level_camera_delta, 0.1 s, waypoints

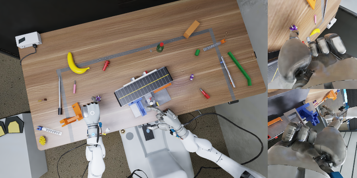R 84 989 -52, -94 34 6, 2 24 -97, 95, tips -76 -113 229, -77 -227 226, -28 -145 132, -7 -147 129, 13 -153 122. L -229 1041 26, -42 86 29, -28 -42 86, 39, tips -69 143 219, -71 195 220, -33 152 123, -12 154 120, 8 159 113. Camera 1133, 0 99 11, 100 0 0

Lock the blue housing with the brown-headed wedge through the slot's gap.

R500500500500500500500i500500500 L461502508491499509499t500499500m500500500
